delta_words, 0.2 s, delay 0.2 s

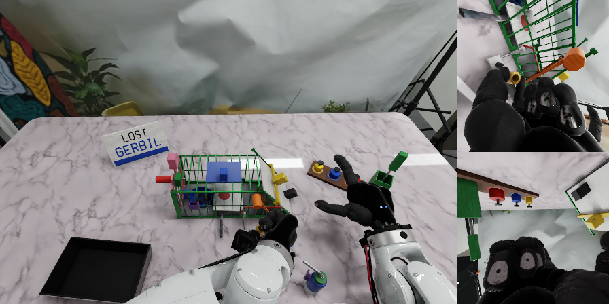R 283 497 349, -57 52 64, -41 50 -76, 96, tips -48 -86 199, -44 -209 193, 4 -124 127, 12 -119 122, 28 -129 114. L 87 566 266, -43 76 49, 76 1 65, 20, tips -23 140 184, -25 170 182, -11 135 117, 3 131 110, 8 131 91. Camera 615, 1 73 69, 100 -1 0

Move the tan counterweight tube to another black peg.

R left 30 up 12 away 2 tipnear 2 ccw 3 tipleft 2 close 8t506496502i505504502 L up 1 tipaway 0 open 13t496496502i498504502
